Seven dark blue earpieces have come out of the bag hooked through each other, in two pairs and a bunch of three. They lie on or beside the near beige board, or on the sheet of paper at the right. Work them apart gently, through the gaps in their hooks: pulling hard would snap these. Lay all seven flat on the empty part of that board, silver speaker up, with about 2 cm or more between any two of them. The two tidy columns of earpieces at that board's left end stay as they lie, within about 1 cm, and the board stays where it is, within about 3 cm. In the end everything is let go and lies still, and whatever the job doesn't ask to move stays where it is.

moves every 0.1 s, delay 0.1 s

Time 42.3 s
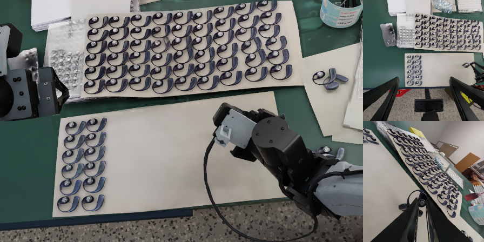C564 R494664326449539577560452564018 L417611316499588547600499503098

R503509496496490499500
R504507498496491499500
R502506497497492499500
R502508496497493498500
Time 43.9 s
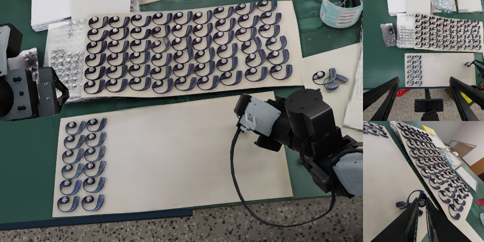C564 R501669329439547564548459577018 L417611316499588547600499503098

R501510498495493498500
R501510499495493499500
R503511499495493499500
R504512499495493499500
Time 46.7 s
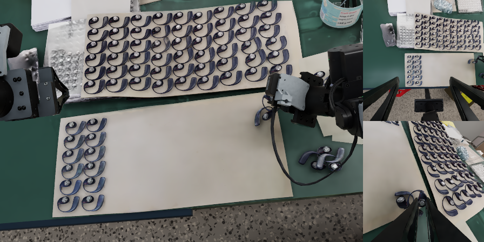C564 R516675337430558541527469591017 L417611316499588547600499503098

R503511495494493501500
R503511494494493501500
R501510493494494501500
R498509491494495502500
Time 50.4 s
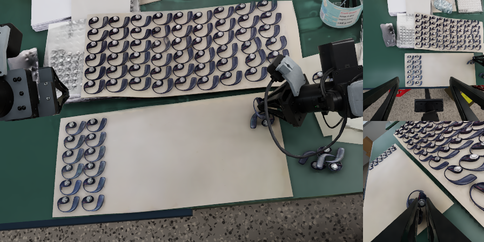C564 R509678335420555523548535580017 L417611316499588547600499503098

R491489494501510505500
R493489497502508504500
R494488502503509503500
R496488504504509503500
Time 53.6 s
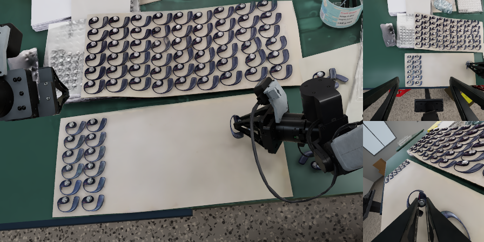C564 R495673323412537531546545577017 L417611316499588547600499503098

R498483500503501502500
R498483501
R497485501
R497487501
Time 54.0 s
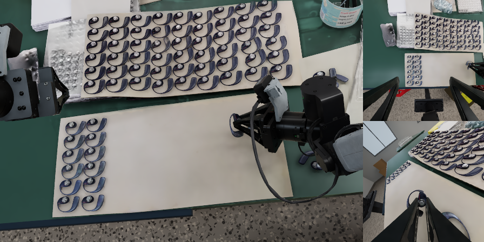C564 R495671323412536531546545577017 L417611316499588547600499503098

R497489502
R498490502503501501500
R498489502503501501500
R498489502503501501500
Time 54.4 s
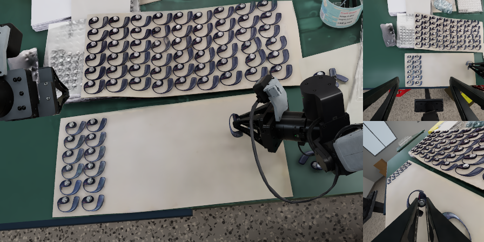C564 R495670322412536531545545577017 L417611316499588547600499503098

R499490503503501501500
R500494503
R500498503
R501500502
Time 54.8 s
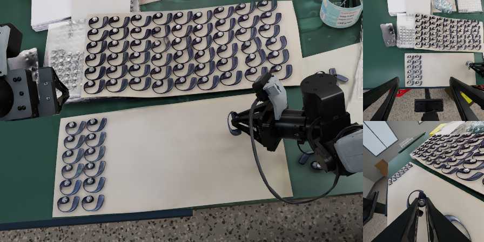C564 R494668322412535531545544577017 L417611316499588547600499503098

hold
hold
hold
hold
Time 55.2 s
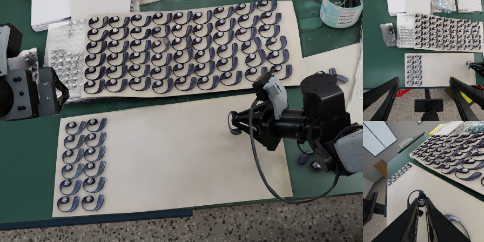C564 R494668323412535532546544577017 L417611316499588547600499503098

R491501496499500493500
R481502491497500485500
R470504485495500480500
R469512483493502476500
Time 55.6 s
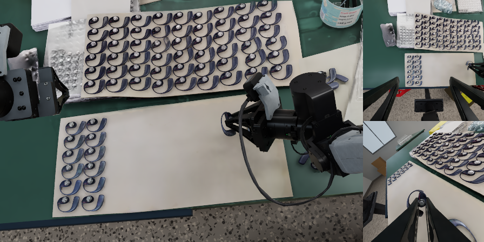C564 R487664321414540530547540579017 L417611316499588547600499503098

R480523485491504477500
R483529485490505477500
R482527485490506477500
R477523484491505478500
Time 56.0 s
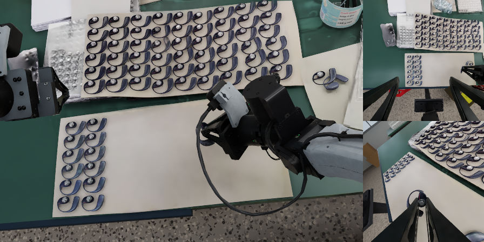C564 R477666316421555528552535578017 L417611316499588547600499503098

R474524483491505478500
R477528483490506476500
R479529483490506476500
R479528483491506476500
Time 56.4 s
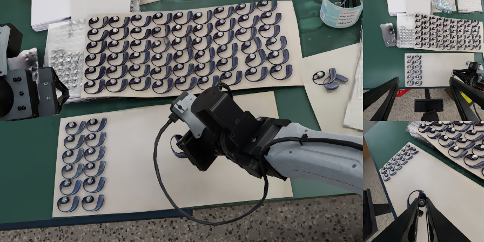C564 R464666310431568525557529577017 L417611316499588547600499503098

R479528483491506475500
R481528483492505475500
R481528482492504475500
R483529481492504474500
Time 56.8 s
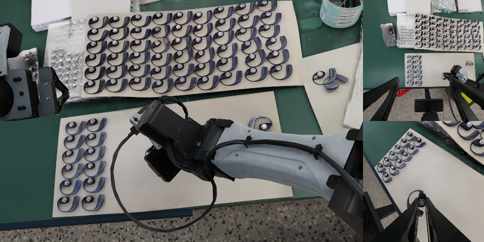C564 R451668305444580522562523575017 L417611316499588547600499503098

R484530481492504474500
R490534482492504474500
R499537484492504475500
R506538488493504476500
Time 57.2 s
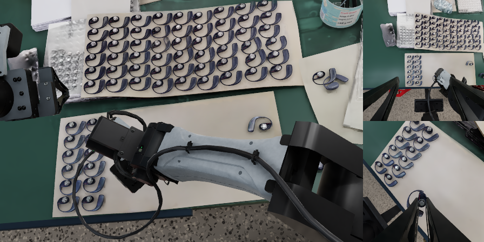C564 R439670300458589518566517574017 L417611316499588547600499503098

R509536490494503478500
R511531492495502482500
R513529493496502485500
R515528495497502487500
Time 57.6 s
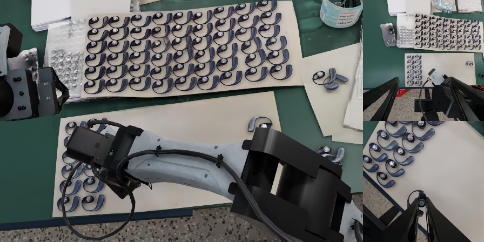C564 R436676297471595514569511572017 L417611316499588547600499503098

R513528497498501488500
R511528497498501489500
R509528497498501489500
R509527497498501490500
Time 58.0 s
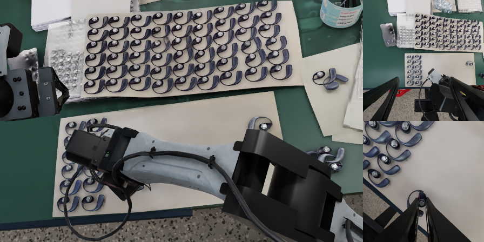C564 R437679297475596513570508571017 L417611316499588547600499503098

R510524498498501491500
R511521498498500491500
R511519498498500492500
R510518499498500493500
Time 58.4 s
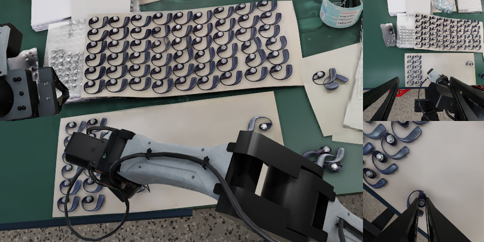C564 R436680297477596513570507571017 L417611316499588547600499503098

R511519498498500493500
R511519498498500493500
R510517498499500493500
R508511499499500495500
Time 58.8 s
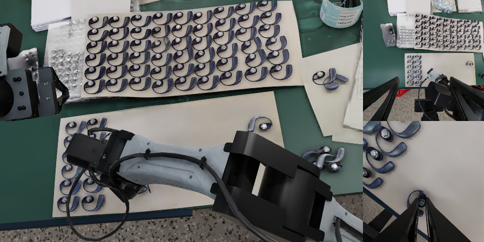C564 R438683296480597512570506571017 L417611316499588547600499503098

R504504500
R502502501
R501501501
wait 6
R501501501500500500514
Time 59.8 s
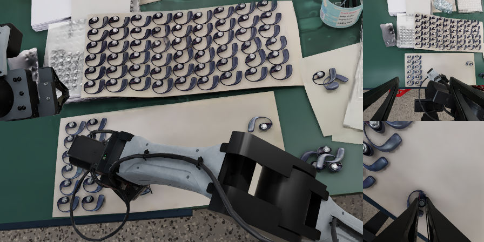C564 R439684296482598511570505571017 L417611316499588547600499503098

R501501501500500500509
hold
hold
hold
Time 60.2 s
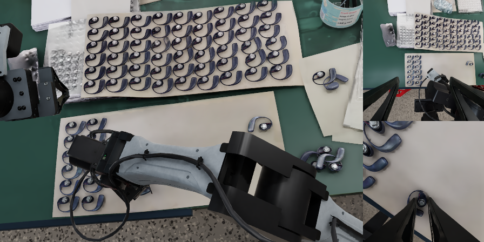C564 R439684296482598512570504571026 L417611316499588547600499503098

hold
R501502499
R501495499
R501489498
R501480499500501500500
R500472499
R511468501499508503500
R524467503499514505500
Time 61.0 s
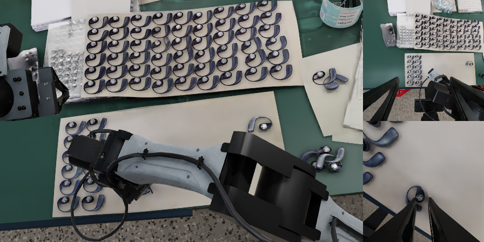C564 R441683295486598510571503571026 L417611316499588547600499503098

R526467502499515506500
R528465505499517509500
R527467507500518511500
R533473505499519511500
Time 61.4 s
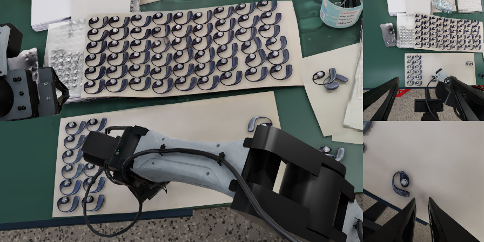C564 R452680295489599510579503561026 L417611316499588547600499503098

R533475505499519511500
R529475505499519512500
R528475505499519512500
R529476504499519512500
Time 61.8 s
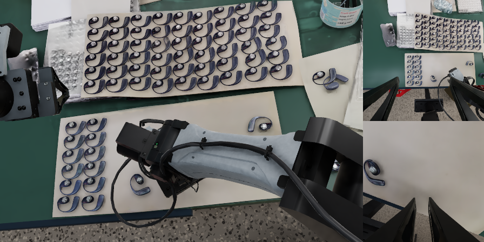C564 R469678295489599509589505544026 L417611316499588547600499503098

R531478504499519512500
R531479504499518512500
R532480504499518511500
R532480504499518511500
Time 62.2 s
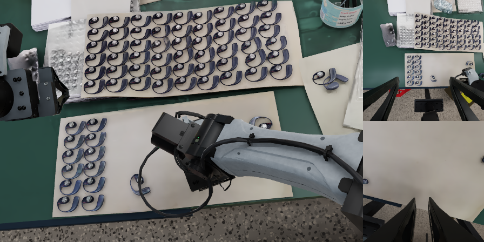C564 R481676296488599509595509530026 L417611316499588547600499503098

R532481503499518510500
R533482503499518510500
R534484503499517510500
R535485502499517509500
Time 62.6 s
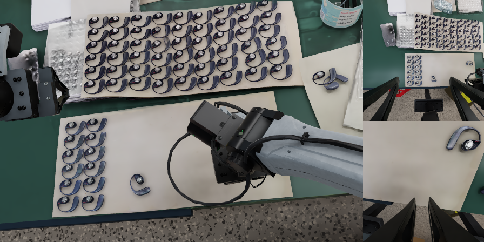C564 R497673297485598510599514509026 L417611316499588547600499503098

R536486502498517509500
R536486501498516508500
R537487500498516508500
R538488498497516507500
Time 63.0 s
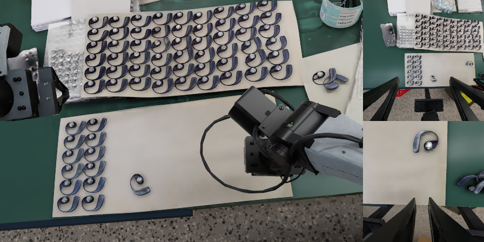C564 R508672298482598512598519493026 L417611316499588547600499503098

R539489497497515507500
R537490497497514507500
R524492496499508505500
R519492495499506505500
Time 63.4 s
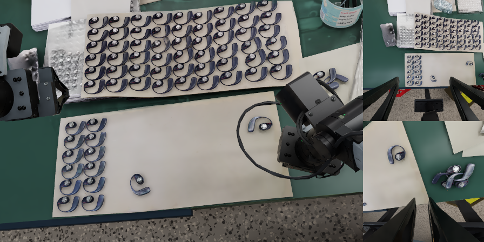C564 R523670299481598512594521473026 L417611316499588547600499503098

R516493495499505505500
R518492498499507506500
R516492498500506505500
R511493497500504505500
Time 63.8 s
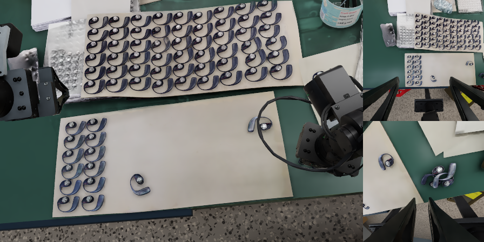C564 R530670299481597511590522464026 L417611316499588547600499503098

R506493496501502504500
R504496497501502504500
R503498498502502504500
R503500499502502504500
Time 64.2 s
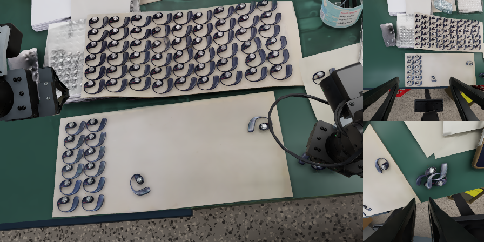C564 R534670298480597510588522458026 L417611316499588547600499503098

R503499500502502504500
R501498502503502504500
R499496502504501504500
R497495502504500504500
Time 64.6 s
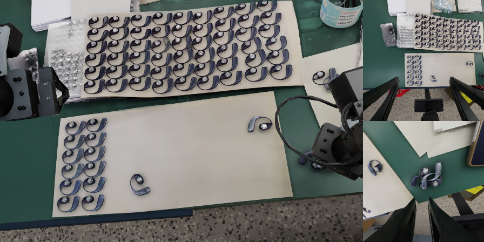C564 R536672297480598508587521455026 L417611316499588547600499503098

R496493503504499504500
R496493504505499504500
R496493504505499503500
R496493504505499503500
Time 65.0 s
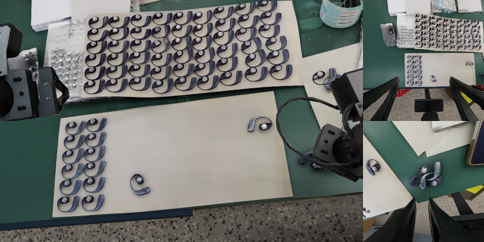C564 R536672297479597508587522455026 L417611316499588547600499503098

R496494503504500503500
R497497502
R498499501
hold
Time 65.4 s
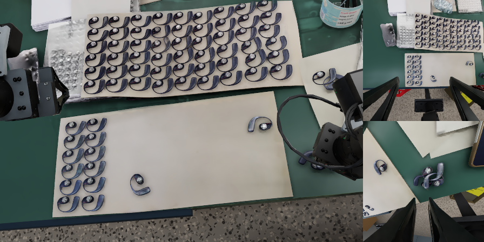C564 R535670298477597512586526456026 L417611316499588547600499503098

hold
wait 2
R500506500502501499495
R500511501503501499495
R501514502504502499500
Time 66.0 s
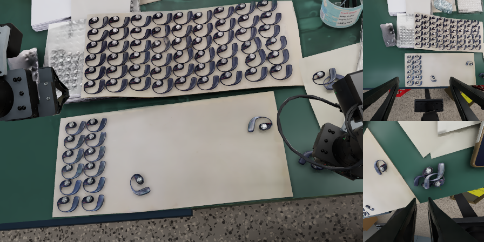C564 R535672297477596512586526456022 L417611316499588547600499503098

R500508504504501499500
R499506506505501499500
R499505507505501499500
R500507506505502499500
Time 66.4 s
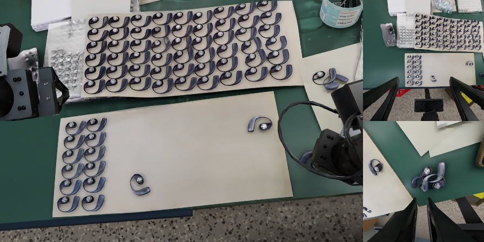C564 R535675297476596515586528457022 L417611316499588547600499503098

R501508505504502499500
R501508506505502499500
R500505506504502499500
R500502506503501498500
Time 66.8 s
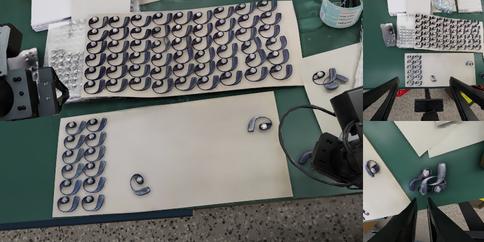C564 R535678297476596517585529457022 L417611316499588547600499503098

R500499505503501498500
R501499504
R501499503
R501500503
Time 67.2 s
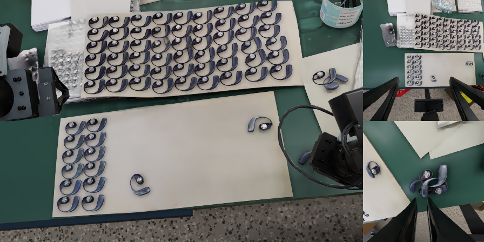C564 R534678298477595519585529457022 L417611316499588547600499503098

R501500502
hold
hold
hold
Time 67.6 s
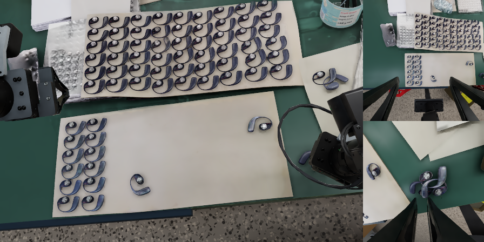C564 R535678299478595520585529457022 L417611316499588547600499503098

hold
R500502499498500501500
R500505497496499501500
R500506497496499501500
R501507497497497501500
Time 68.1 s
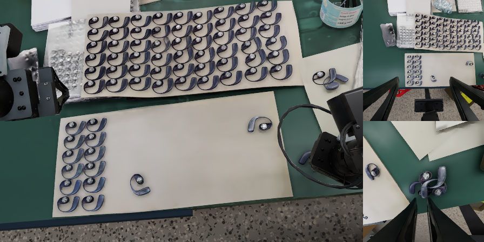C564 R535679298479596519586528456022 L417611316499588547600499503098

R502506499499495501500
R500507499500495501500
R498508498499496501500
R498509498499498500500
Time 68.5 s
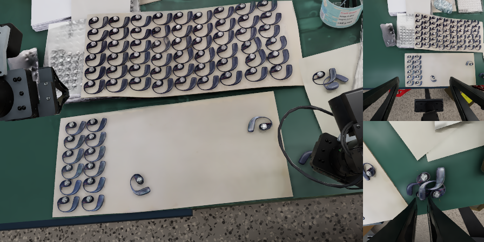C564 R536680298479596518586527458022 L417611316499588547600499503098

R500508499
R500508499
R499507498
R498503500501499500500
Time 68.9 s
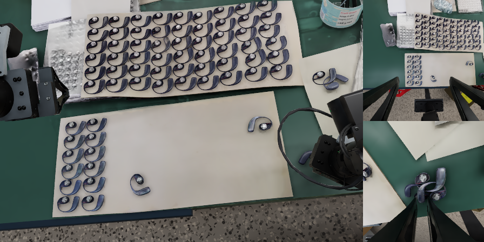C564 R535682298479596518586527458022 L417611316499588547600499503098

R498499502502499501500
R498498501
R499498501
hold
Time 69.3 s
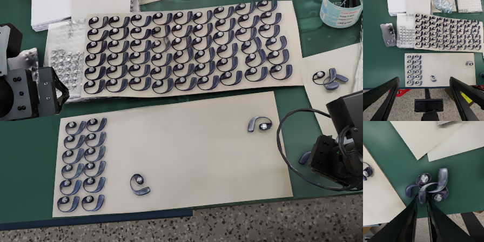C564 R535682299478596520587528459022 L417611316499588547600499503098

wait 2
R500501501
R501501502
R501501502
R501502501
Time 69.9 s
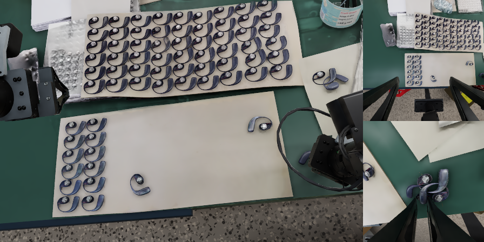C564 R535682299478595520587529459022 L417611316499588547600499503098

R501502501
R502502500
R502502500
R501502500
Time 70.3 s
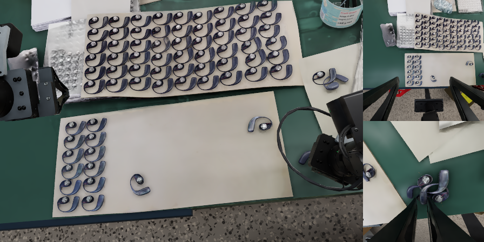C564 R535682300478595521586529459022 L417611316499588547600499503098

R500502499
hold
hold
R500500500500499500495
